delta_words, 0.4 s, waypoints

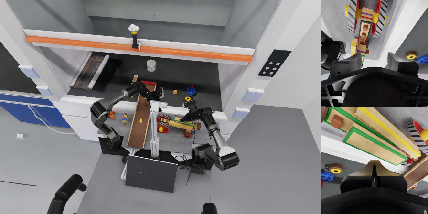R 180 969 606, -27 87 42, -90 -7 -43, 0. L 2 952 676, 56 83 -5, -1 7 100, 53. Camera 1108, 1 82 58, 100 -1 0

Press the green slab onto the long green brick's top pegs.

R right 4 down 12 away 5 tipnear 1 ccw 1 tipright 3 L right 0 tipaway 0 open 1
